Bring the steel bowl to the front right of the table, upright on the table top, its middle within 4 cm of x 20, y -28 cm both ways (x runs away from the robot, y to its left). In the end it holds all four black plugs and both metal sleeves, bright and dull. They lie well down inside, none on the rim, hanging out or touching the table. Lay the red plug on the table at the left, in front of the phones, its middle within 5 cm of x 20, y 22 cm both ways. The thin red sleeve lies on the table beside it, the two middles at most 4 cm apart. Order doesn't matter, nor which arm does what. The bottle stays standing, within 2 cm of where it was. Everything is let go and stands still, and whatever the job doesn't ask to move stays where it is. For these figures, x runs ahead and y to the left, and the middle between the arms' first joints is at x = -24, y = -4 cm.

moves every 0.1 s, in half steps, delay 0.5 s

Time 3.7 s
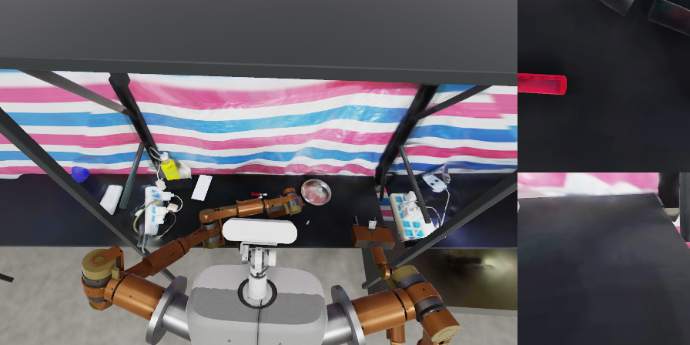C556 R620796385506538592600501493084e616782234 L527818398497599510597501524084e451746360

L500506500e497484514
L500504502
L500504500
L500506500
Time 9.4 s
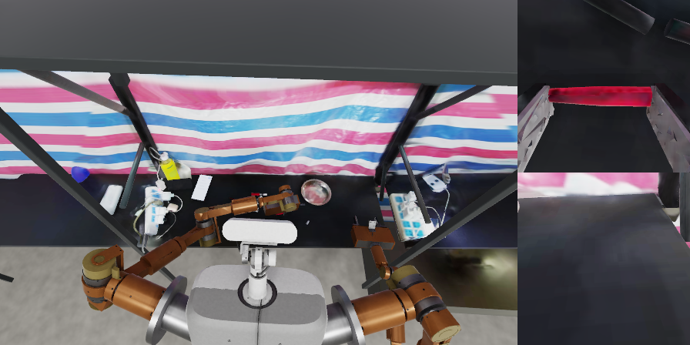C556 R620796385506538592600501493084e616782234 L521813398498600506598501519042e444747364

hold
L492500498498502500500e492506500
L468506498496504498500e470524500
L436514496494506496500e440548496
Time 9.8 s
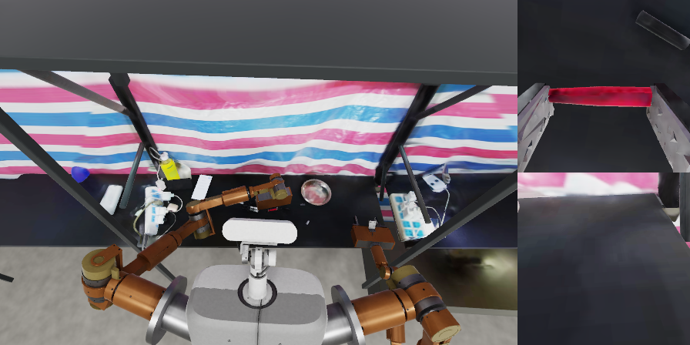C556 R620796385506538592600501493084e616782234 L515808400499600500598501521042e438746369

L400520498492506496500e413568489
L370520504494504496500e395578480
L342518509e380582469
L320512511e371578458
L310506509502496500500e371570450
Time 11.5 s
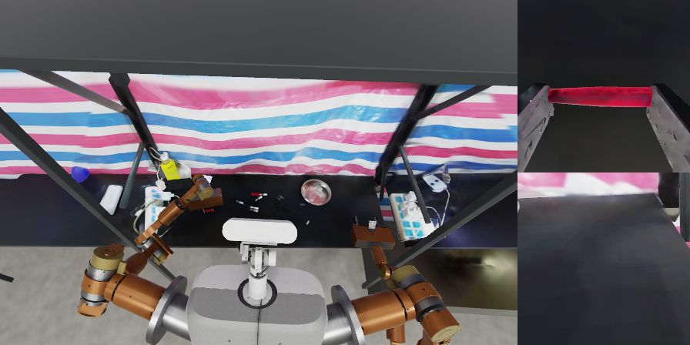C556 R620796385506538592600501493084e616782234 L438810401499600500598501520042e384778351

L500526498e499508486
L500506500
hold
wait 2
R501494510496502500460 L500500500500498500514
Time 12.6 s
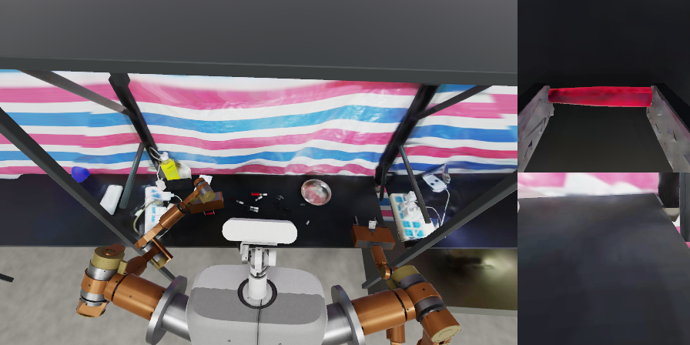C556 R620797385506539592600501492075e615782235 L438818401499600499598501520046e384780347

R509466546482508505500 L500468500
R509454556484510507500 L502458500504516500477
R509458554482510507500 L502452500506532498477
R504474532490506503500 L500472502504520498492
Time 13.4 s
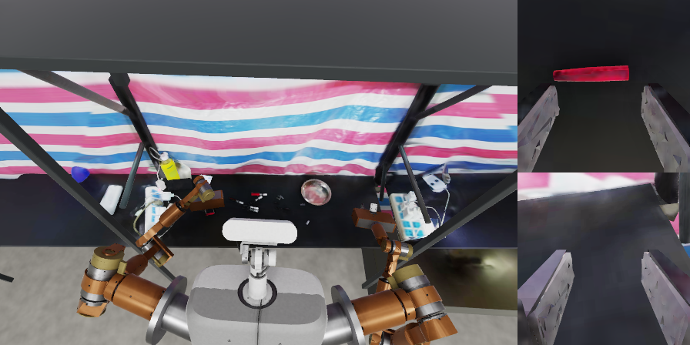C556 R622788398511557582598506483030e608793266 L439811401501600501599499512034e384778349

R492510500496502504500e494500506
R466542504485504513500e475502526
R428576508471508522500e451502549
R390594507460510528500e430500570
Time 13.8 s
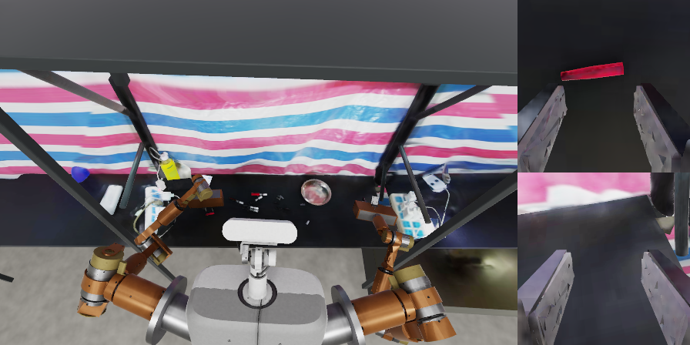C556 R623784402512557581598506481030e607795277 L439808401501600503600499507030e383777351

R360592498452512531500e415492585
R339576488446516527500e405484594
R332550476443516519500e404474596
R342520465447516511500e405466588
R359496458454516503500e412462575
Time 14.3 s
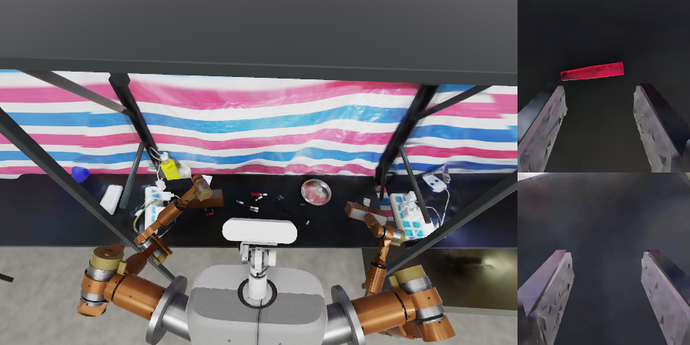C556 R613797402508571570596514475030e600795283 L439808401501600503600499507030e383777351

R385478461464514494500e425462561
R420472469473510492500e445468545
R455478481486506495500e468480526
R482490493e487492509
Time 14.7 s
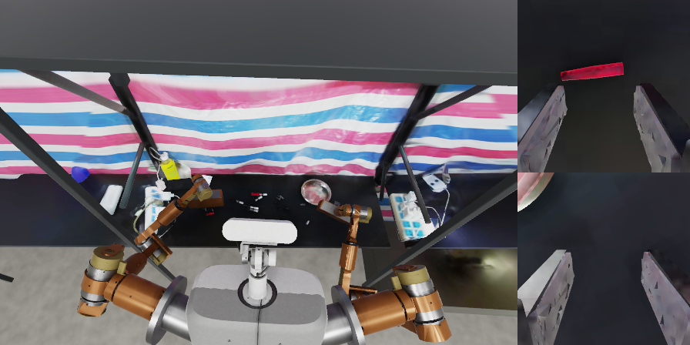C556 R580812397500594534588516456030e582791301 L439808401501600503600499507030e383777351

R496498500
hold
hold
hold
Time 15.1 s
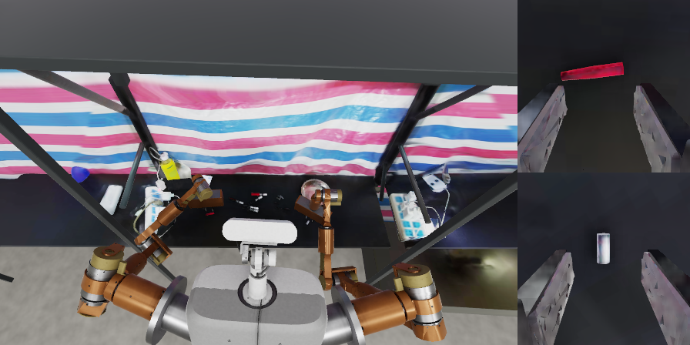C556 R558808390505599511584502446030e568784313 L439808401501600503600499507030e383777351

R504520502e502504492
R510556503500498500500e504510474
R512566501e504512470
R506536498e503506484
R502508498
hold
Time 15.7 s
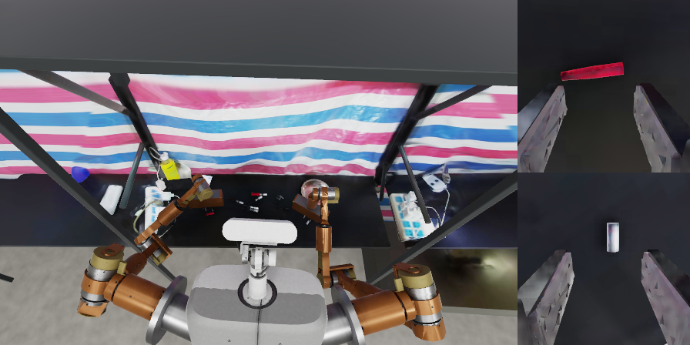C556 R557808390505599510584501445030e566783314 L439808401501600503600499507030e383777351

hold
hold
R498502500
R500504500
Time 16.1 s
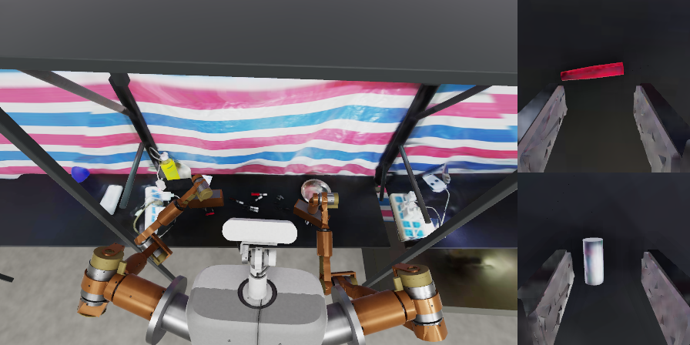C556 R559819389506600508584499445030e568785309 L439808401501600503600499507030e383777351

R500506500e531508510
R500506500e539510512
R504506502
R502506500
R500506500
R500508500e529506508
R500508500e535508510
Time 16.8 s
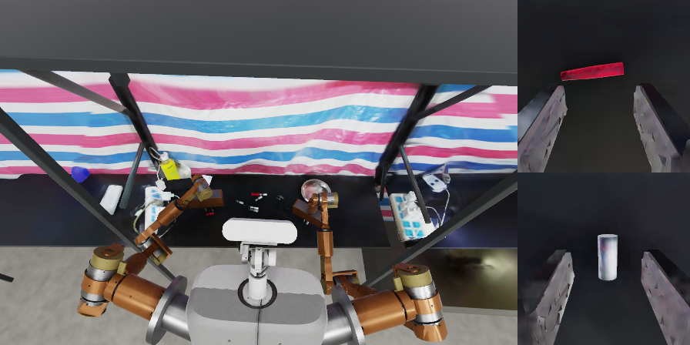C556 R559818389505599509584501446030e570786310 L439808401501600503600499507030e383777351

R506506502
R502506500
R500506500
R500506500e516504505
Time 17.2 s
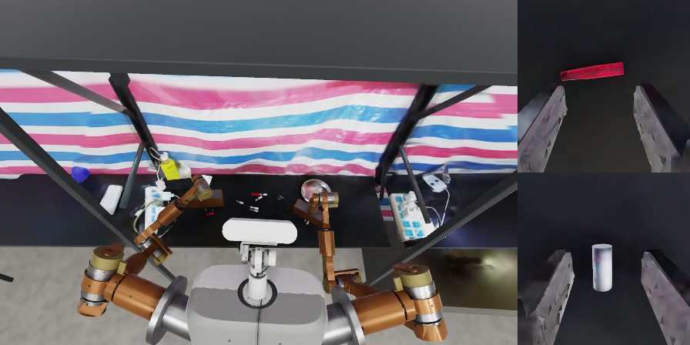C556 R558819390505599510584501446030e573787311 L439808401501600503600499507030e383777351

R500500500
R500500500
R500500500
R500498498
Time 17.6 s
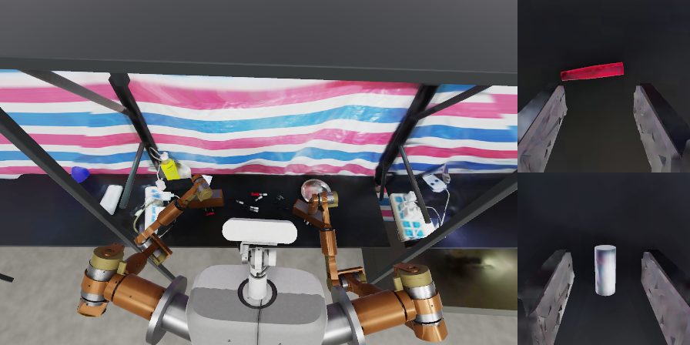C556 R559820390505599509584501446030e576788312 L439808401501600503600499507030e383777351

R500496498
hold
hold
hold
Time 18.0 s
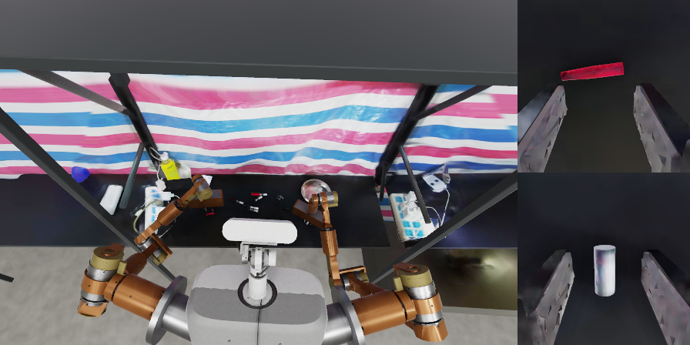C556 R559820390505599509584501446030e578788313 L439808401501600503600499507030e383777351

hold
R500500500500500500476
R500500500500500500476
R500484500500500500495
R500468498
R507438524512490495500e518492535
R515412549521480489500e529490550
R512444535516486493500
R503484510
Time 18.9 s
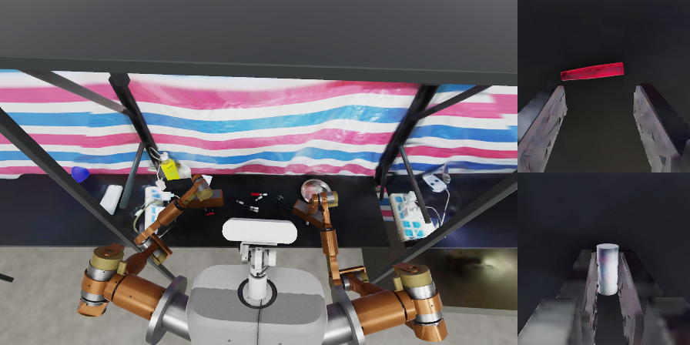C556 R559820388505600508584500446007e579788314 L439808401501600503600499507030e383777351

hold
hold
R505502520502498498500e502498508
R520506571508494496500e506490526
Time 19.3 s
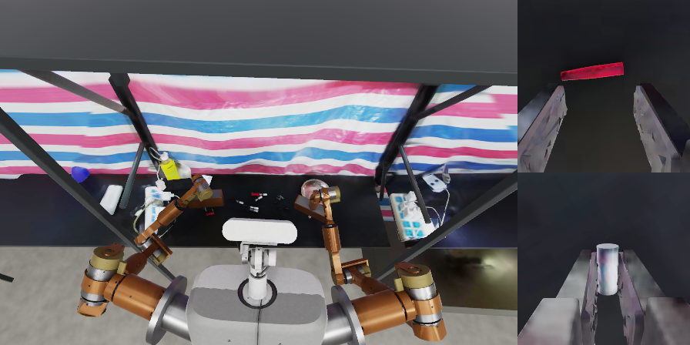C556 R560805396508598520589502454007e581787319 L439808401501600503600499507030e383777351

R538510624516486493500e513482545
R552506657519482491500e517474557
R558502657519484491500e518472561
R552498633518486493500e515474551
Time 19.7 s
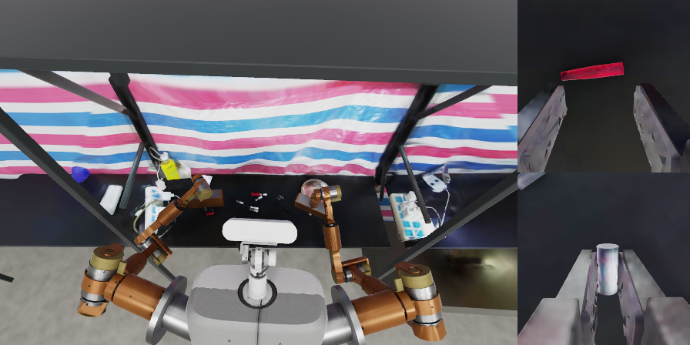C556 R561806396508598520589502454007e582786321 L439808401501600503600499507030e383777351

R533498584512490495500e510482531
R514498533506496498500e505494512
R502500506
hold
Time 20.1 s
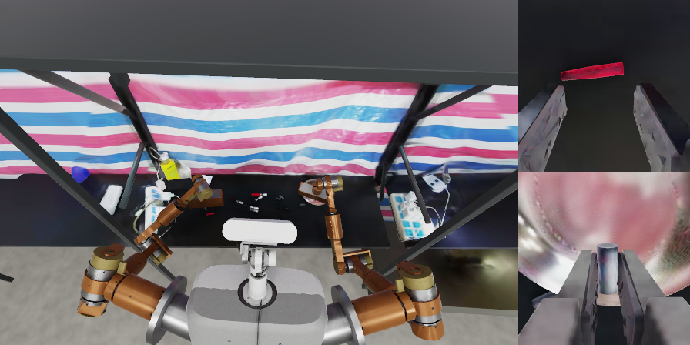C556 R570809426511594533594501466007e584782330 L439808401501600503600499507030e383777351

hold
hold
hold
R500522502e498502494
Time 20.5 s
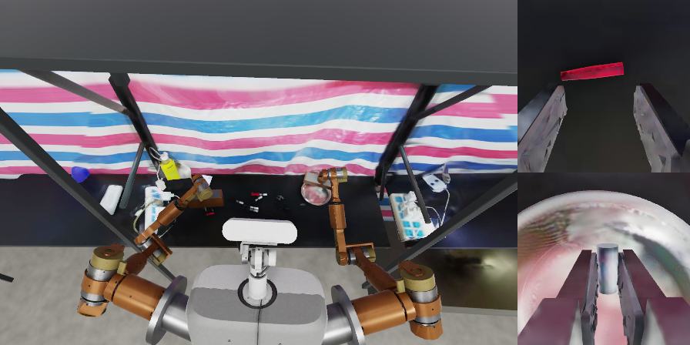C556 R576808437512591539595500469007e586779335 L439808401501600503600499507030e383777351

R500562504e497510482
R498572500e497512478
R500538496e497506490
R500508498
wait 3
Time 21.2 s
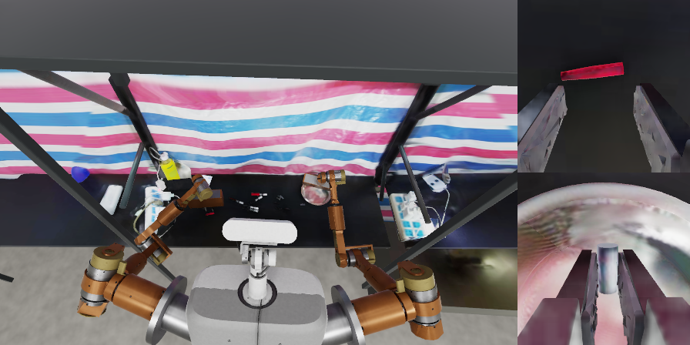C556 R575815438512591539595501470007e586780334 L439808401501600503600499507030e383777351

R500498500500500500511
R500498500500500500511
R500474500
R500448500
R513444485493506512521
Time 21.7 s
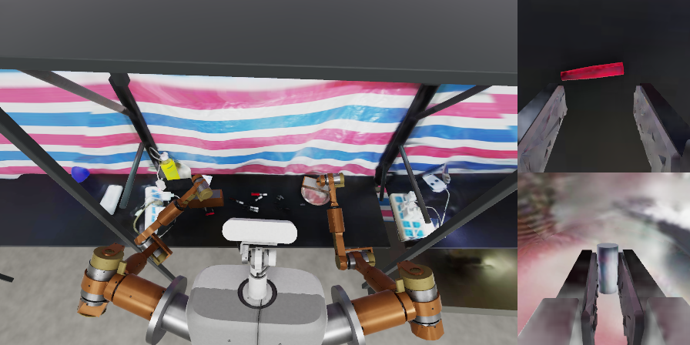C556 R575819437512591539595500470007e586781332 L439808401501600503600499507030e383777351

R526450464486512527521
R517472477493508518506
R504492496
hold
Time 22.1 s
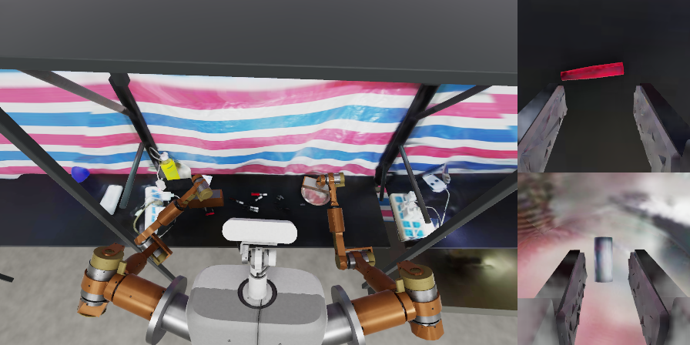C556 R575816436512592538595500470018e586781332 L439808401501600503600499507030e383777351

hold
hold
R515504479491506515500e510502499
R544504437477518543500e534508494
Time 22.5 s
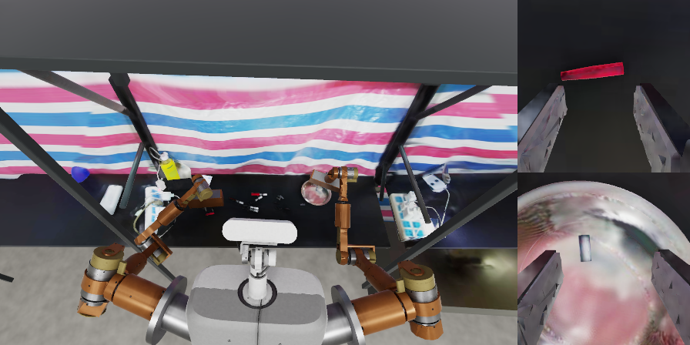C556 R579806433503594534593510464040e587779336 L439808401501600503600499507030e383777351

R567492410472524562500e551512487
R560484428481520549500e545510487
R526490468493508522500e520504495
R506498494
hold
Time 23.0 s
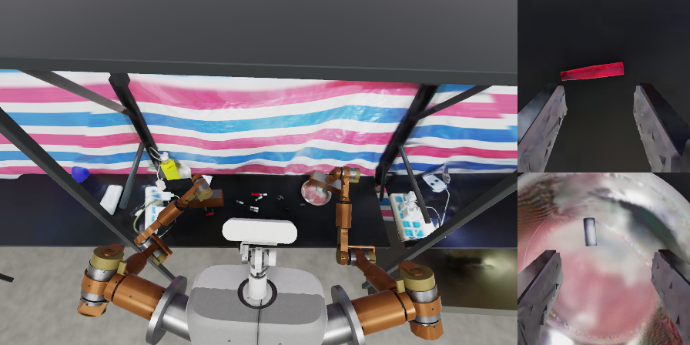C556 R579807429494596528591517461040e588779335 L439808401501600503600499507030e383777351

hold
hold
R492524506e496502494
R477566515e485508483
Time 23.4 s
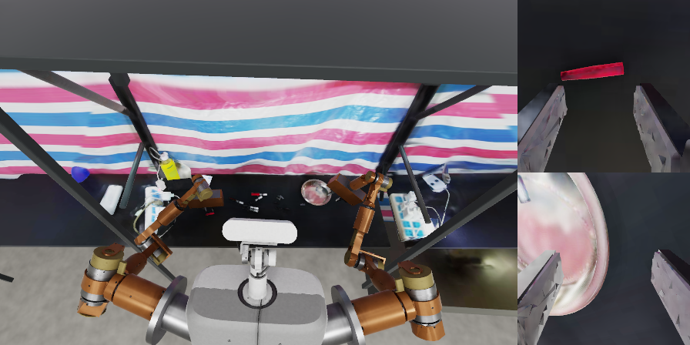C556 R590806417471594519578534448040e595781333 L439808401501600503600499507030e383777351

R473576514e483510479
R484542503e491506489
R496510498
hold
hold
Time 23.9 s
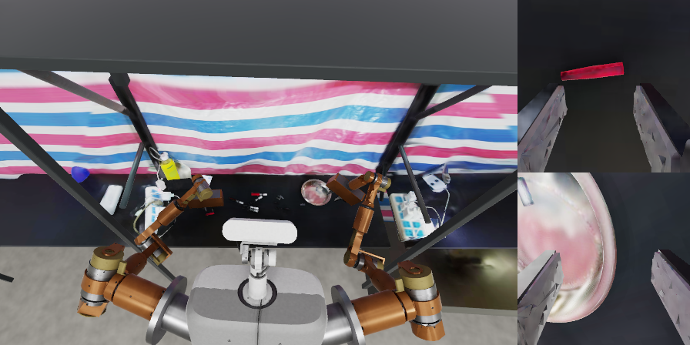C556 R587811420471593521578536449040e594782332 L439808401501600503600499507030e383777351

hold
hold
R500500500500500500461
R500500500498500500461
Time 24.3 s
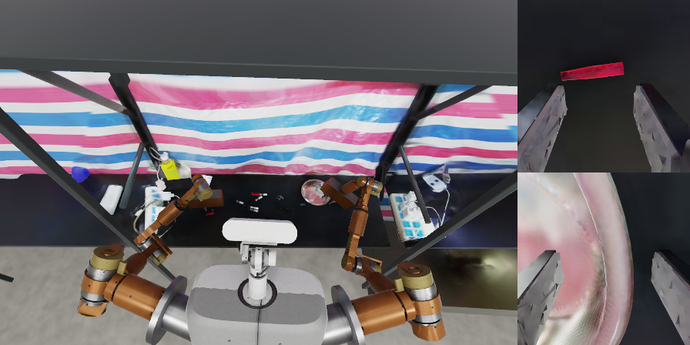C556 R584818419470594518578535449040e592783329 L439808401501600503600499507030e383777351

R502500500500500500481
R502498500500500498493
R500490500500500500494
R500480500500500500494e516498507
R503452480e520500503
R506426460
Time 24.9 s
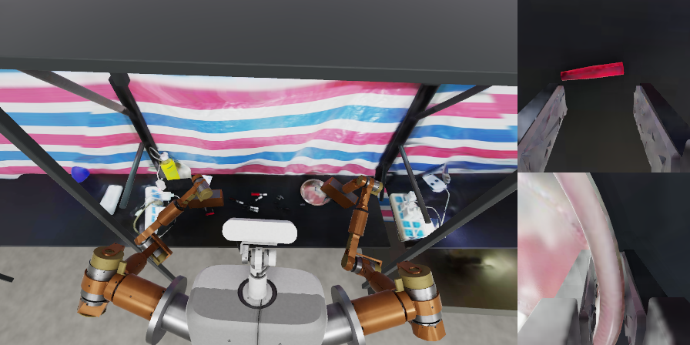C556 R585817419470594518578535449008e592783330 L439808401501600503600499507030e383777351

R504452474
R502488494
hold
hold
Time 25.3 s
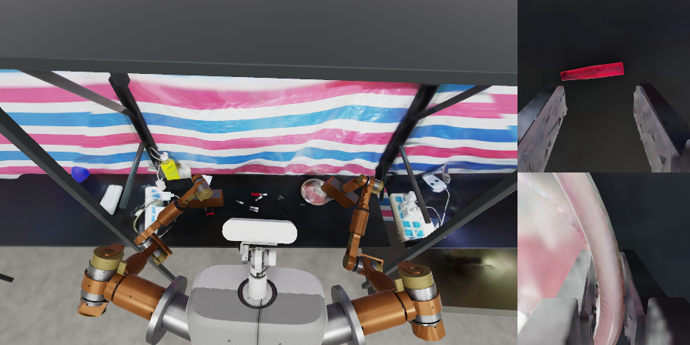C556 R585814418471594518579534448008e594783330 L439808401501600503600499507030e383777351

hold
R493504484e493506486
R475518443e479524447
R456532394e464540402
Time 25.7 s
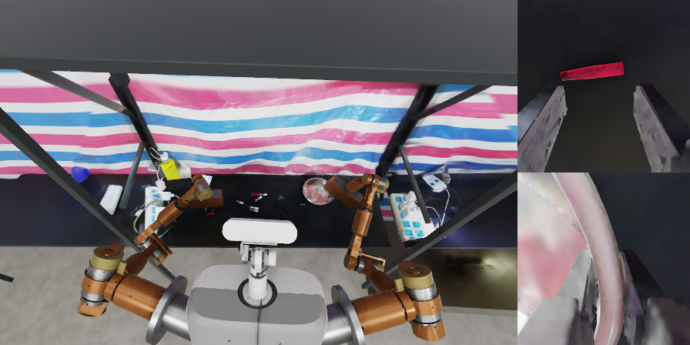C556 R586805414471594519579535449008e594783329 L439808401501600503600499507030e383777351

R443534357e454544369
R445524349e452536361
R454512369e459522378
R471504414e473510421
R488500465e490504469
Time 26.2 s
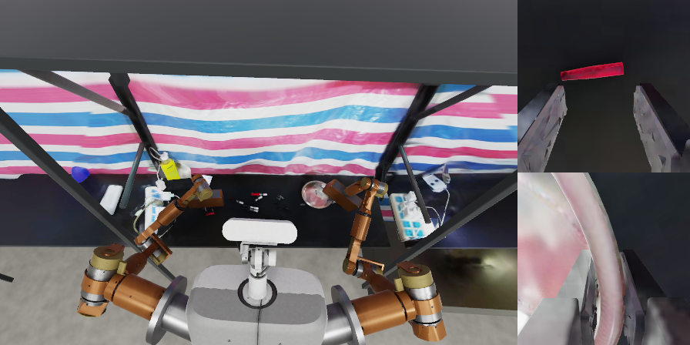C556 R583808407472594520579534449008e592785323 L439808401501600503600499507030e383777351

R498500494
hold
hold
hold
